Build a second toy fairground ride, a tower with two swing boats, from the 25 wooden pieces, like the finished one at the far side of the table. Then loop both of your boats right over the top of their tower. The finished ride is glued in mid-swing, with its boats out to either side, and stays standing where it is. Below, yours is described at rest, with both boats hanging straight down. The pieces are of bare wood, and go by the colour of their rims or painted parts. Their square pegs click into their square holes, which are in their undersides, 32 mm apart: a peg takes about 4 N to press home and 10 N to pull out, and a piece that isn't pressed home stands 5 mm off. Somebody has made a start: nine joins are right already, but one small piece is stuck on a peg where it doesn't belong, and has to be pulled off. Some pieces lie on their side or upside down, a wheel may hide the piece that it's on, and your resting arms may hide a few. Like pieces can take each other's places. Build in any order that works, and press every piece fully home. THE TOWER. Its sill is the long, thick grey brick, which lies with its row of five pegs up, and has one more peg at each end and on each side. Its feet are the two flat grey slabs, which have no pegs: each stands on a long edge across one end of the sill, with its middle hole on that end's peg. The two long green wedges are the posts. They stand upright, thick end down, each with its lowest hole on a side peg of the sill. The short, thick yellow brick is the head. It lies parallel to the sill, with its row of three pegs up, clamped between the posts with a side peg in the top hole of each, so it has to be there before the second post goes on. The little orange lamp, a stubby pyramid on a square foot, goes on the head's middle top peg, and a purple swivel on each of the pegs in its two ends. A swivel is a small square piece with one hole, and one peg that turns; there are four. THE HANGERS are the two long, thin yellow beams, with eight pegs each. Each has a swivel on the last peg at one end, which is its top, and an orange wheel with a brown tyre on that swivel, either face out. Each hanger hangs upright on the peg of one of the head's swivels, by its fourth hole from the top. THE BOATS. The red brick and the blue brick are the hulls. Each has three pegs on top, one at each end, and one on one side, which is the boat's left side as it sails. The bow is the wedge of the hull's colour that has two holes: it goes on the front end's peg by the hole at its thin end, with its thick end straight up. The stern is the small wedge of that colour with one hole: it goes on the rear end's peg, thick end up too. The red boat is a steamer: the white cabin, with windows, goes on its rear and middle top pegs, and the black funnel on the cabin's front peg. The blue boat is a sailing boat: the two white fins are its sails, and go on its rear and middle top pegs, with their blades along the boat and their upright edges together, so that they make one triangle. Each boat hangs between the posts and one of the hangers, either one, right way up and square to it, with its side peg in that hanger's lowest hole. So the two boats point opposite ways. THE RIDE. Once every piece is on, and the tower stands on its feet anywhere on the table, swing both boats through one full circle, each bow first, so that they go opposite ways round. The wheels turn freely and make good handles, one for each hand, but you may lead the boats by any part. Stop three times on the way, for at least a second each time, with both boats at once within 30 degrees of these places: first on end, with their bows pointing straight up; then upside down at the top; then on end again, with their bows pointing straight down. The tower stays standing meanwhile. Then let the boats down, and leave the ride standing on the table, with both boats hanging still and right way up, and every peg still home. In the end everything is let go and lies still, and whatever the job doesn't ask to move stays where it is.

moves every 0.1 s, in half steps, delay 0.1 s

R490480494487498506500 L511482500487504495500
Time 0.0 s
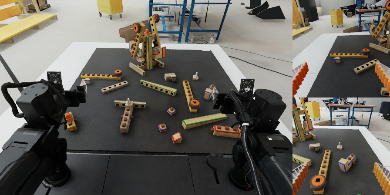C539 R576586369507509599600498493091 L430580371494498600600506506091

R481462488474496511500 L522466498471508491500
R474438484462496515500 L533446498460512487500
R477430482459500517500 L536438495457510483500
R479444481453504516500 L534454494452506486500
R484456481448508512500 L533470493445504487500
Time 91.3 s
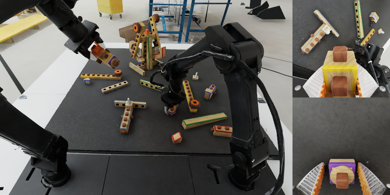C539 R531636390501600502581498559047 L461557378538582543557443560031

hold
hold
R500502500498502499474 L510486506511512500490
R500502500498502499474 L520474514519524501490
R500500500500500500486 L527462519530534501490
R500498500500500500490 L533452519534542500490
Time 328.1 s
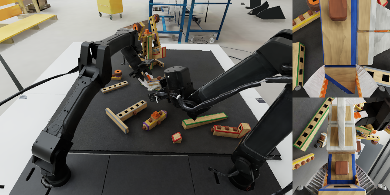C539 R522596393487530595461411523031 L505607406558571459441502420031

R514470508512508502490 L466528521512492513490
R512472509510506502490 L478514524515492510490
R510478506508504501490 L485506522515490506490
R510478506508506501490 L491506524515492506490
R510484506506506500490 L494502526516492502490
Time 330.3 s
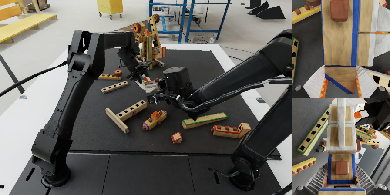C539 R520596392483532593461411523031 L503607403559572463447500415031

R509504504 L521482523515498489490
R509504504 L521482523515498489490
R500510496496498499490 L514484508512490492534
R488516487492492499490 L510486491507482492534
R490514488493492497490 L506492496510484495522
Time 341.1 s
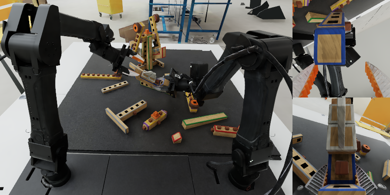C539 R511600399408516536528461588031 L493580398590544496524458587064

L486540537508494514500
L484542537508494514500
L484542537508494514500
L484542537508494514500
L486542535508494514500
L486542535508494514500
L486538535508496514500
L487532534508496512500
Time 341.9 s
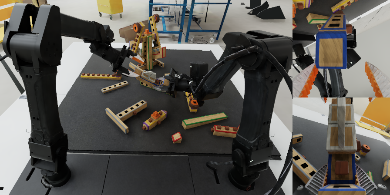C539 R511600399408516536528461588031 L493581398589545496525459588064

L485530533508496512500
L485530528506494511500
L485530528506494511500
L485530528506494513500
L485530528506494513500
L485530528506494511500
L485530527506494511500
L485530527506494511500
L485530527506494511500
L485530527506494511500
L485530527506494511500
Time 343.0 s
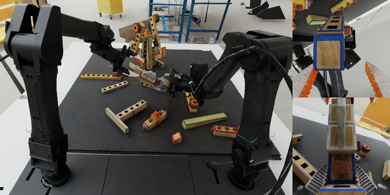C539 R511600399408516536528461588031 L493581399589545496525458587064

L488528525506496511500
R502496505502502501490 L490522522505496508500
R510488512506506502490 L495512518505498504500
R513484516506508500490 L499500515508500501500
R511486515506508500490 L499498513506500500500
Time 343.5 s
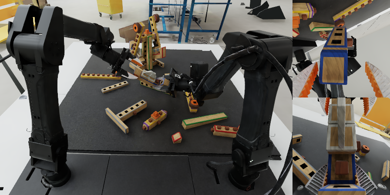C539 R511600399408515537528460587031 L491585400587550498525460588064

R510490512504506501490 L499498513506500500500
R506490511502506501490 L499498513506500500500
R507490509502506501490 L499498513506500500500
R507492509 L499498513506500500500
R507492509 L500498511506500500500
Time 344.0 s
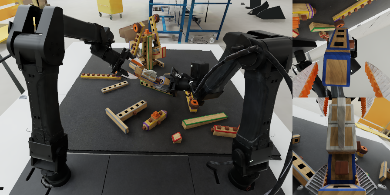C539 R511599400408514537529459587031 L491585401587550498525459588064

R507492509 L500498506
R507492509 L500498504
R507492509
R507494509
R507494509
R506494507
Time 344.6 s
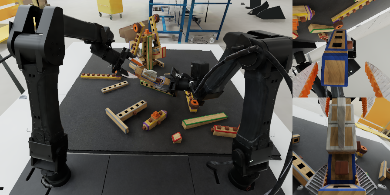C539 R511599400408514538529459586031 L491585402587550499526458587064

R504494506
R502494505
R502494505
R502494505
R502494505
R502494505
R502494505
R503494503
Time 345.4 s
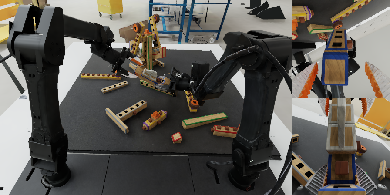C539 R512599400409514538530459586031 L491585402587550499526457587064

R501494503
R501494503
R502494501
R502492501
R502492501
R502494501
R502494501 L504512495499498502500
R502494501 L509522493499494504500
R502494501 L520530493499494504500
R502494501 L527530487494496504500
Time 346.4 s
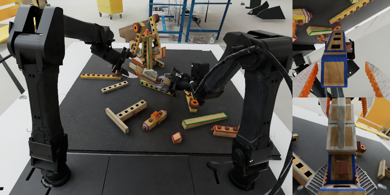C539 R512599401409514539530459586031 L491587403586551501525456586064

R500494500 L533516487
R500494500 L532510484
R500494500 L527514485
R500494500 L524518483494498500500
R500494500 L524520481494498500500
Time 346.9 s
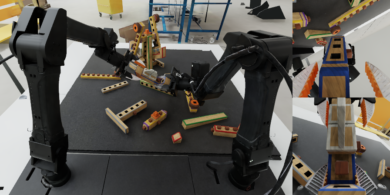C539 R512599401409514539531460586031 L495589404586551503524455586064

R500494500 L525520480493500502500
R500494500 L522514481493500502500
R500496500 L521512484
L515512484493500502500
L513512483493500502500
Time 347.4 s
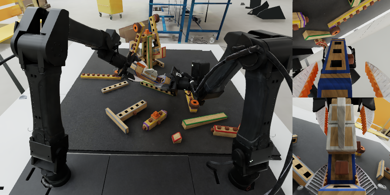C539 R512598401409514539531459586031 L497590404586551503523455586064

L512512481493500502500
L512512481493502502500
L512514481493502502500
L512512479493502502500
L512514479493502502500
L510514478493502502500
L510512480493502502500
L510514480493502502500
L510514480493502502500
L510512480493502502500
L510514480493502502500
L510514480493502502500
L510512480493502502500
L510514480493502502500
L510514480493502502500
L510512480493502502500
L510512480493502502500
L510512480493502502500
L510514480493502502500
L510514480493502502500
L509512482493500502500
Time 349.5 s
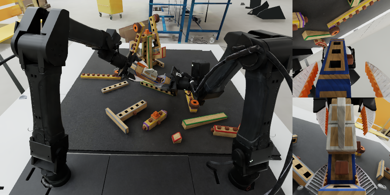C539 R512598401409514539531459586031 L498590404586551503523455586064

L506512483493500502500
L506510483494500500500
L506508485
L506508485
L508506486
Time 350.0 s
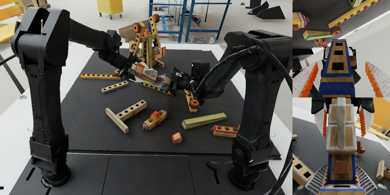C539 R512598401409514539531459586031 L498591403586551503523456587064

L508506486
L506506485
L506506485
L506506485
L506506485
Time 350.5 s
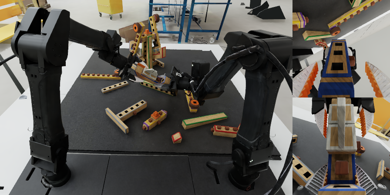C539 R512598401409514539531459586031 L498591403586551503523456587064

L506506485
L506506485
L506506485
L506506485
L507504488
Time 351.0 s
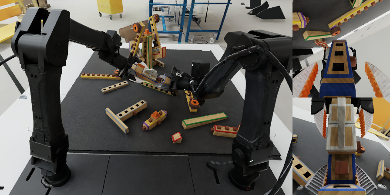C539 R512598401409514539531459586031 L498592403586551503523457587064

L505498491
L503494497
L501494498
L501494498
L501492496
L503490497502502501500
L506488496
L506486496
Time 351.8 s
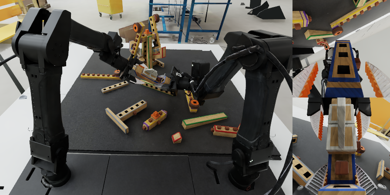C539 R512598401409514539531459586031 L499593402586552502524458588064

L503486497
L500486500
L500488500
L500486500
L500486500
L500486500
L500488500
L500488500
L500488500
L500488500
L500486500
L500486500
L501486503
L499486502
L499486502
L501486503
L501486503
L501486503
L499486502
L499486502
L499488502
L500488500
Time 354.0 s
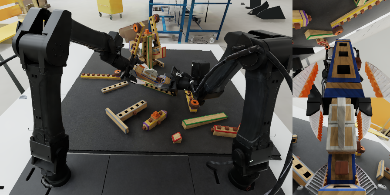C539 R512598401409514539531459586031 L499593401585552501524458587064

L500488500
L500488500
L500488500
L500488500
L500490500
L498492499
L498492499
L498494499
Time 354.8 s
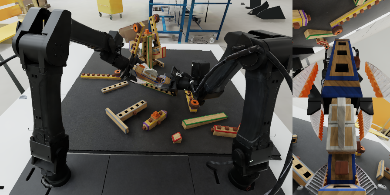C539 R512598401409514539531459586031 L500592402585552501524458587064

L500494500
L500494500
L500494500
L500494500
L500494500
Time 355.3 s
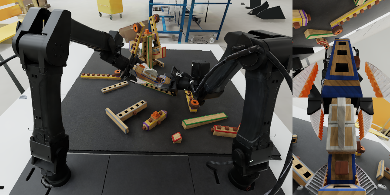C539 R512598401409514539531459586031 L500592402585552501524458587064

L500494500
L498496499
hold
hold
hold
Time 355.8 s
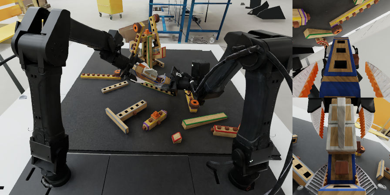C539 R512598401409514539531459586031 L499591402586552502524457587064

hold
L500500500500500500460
L500500500500500500460
L500500500500500500475
L500502500500500500489
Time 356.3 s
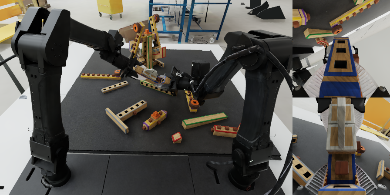C539 R512598401409514539531459586031 L499591401585552502524457587031

L500500500500500500489
L500500500500500500489
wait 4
R500500500500500500533
R500500500500500500533
R500500500500500500522
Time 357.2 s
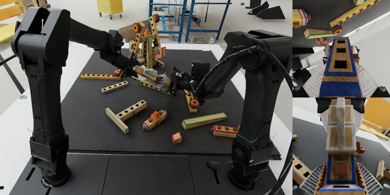C539 R512598401409514539531459586052 L499591401585552502524458587031

hold
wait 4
R525498490
R550494481
R556500477489500500500
R545504468480496501500
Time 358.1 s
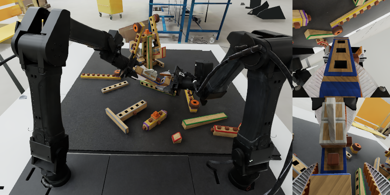C539 R517597402411513543535459584063 L499591401585553502524458587031

R520516465473492503500
R515522467469494503500
R510526469466494504500
R508524469464494505500
R505522470464494505500
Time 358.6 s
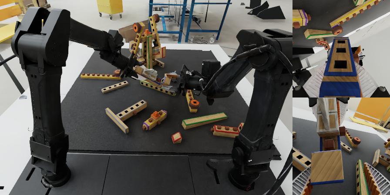C539 R523598401411517543537468587063 L499591401585552502524458587031

R505520470464494505500
R504518472464494505500
R506516472466494506500
R506512474465496508500
R504506478467496509500
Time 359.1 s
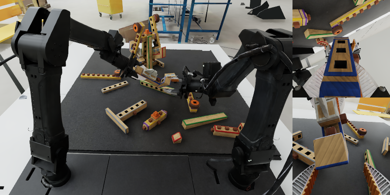C539 R525602399412523542539484591063 L499591401585552502524458587031

R502504477467496509500
R502502479469496509500
R502500484469496507500
R502500488469498507500
R504498489469498507500
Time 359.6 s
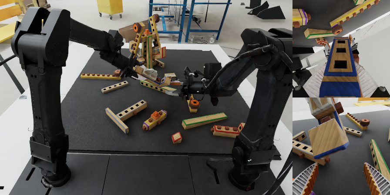C539 R527605399413528540542500591063 L499591401585552502524458587031

R502500488469498509500
R502500488469500507500
R502500490469500507500
R501502496469502507500
R504502501468504505500
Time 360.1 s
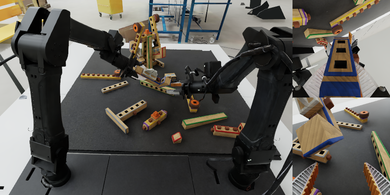C539 R528606400414532539545514588063 L499591401585552502524458587031

R504504506468504505500
R506510507467506502500
R508518507466508500500
R510524508464510499500
R510530512463512496500
